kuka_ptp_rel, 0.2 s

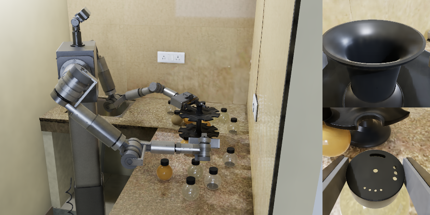R joints 138 -84 -81 -40 57 85 -89, 624 -160 120, 22 84 -50, 97 -26 0, 41. L joints -107 -92 124 -97 -33 34 23, 649 54 250, 63 -75 -18, -76 -64 0, 80. Camera 178 -1766 933, 13 93 -34, 99 -14 0

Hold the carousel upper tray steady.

R: PTP_REL {A1 0.16, A2 0.00, A3 -0.01, A4 0.20, A5 -0.01, A6 -0.05, A7 -0.05}
R: GRIP(37.0)
